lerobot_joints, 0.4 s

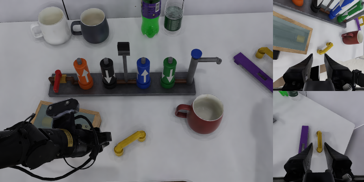R joints -26 125 -82 54 43 -106, 478 -419 75, 55 34 -76, 61 -78 9, 33. L joints -46 82 -27 -5 8 -47, 204 96 90, 34 -39 -86, 4 -90 43, 34. Camera -23 -13 719, 50 3 -86, 2 -100 -2
{"right_j1.pos": -25.8, "right_j2.pos": 124.7, "right_j3.pos": -82.0, "right_j4.pos": 54.4, "right_j5.pos": 42.8, "right_j6.pos": -106.0, "right_grip.pos": 33, "left_j1.pos": -45.9, "left_j2.pos": 81.8, "left_j3.pos": -27.4, "left_j4.pos": -5.0, "left_j5.pos": 7.7, "left_j6.pos": -46.6, "left_grip.pos": 34}

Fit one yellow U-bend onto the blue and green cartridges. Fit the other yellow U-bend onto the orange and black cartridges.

{"right_j1.pos": -26.6, "right_j2.pos": 126.5, "right_j3.pos": -83.2, "right_j4.pos": 55.5, "right_j5.pos": 43.5, "right_j6.pos": -107.0, "right_grip.pos": 34, "left_j1.pos": -48.5, "left_j2.pos": 85.2, "left_j3.pos": -25.1, "left_j4.pos": -1.5, "left_j5.pos": -3.1, "left_j6.pos": -32.6, "left_grip.pos": 34}
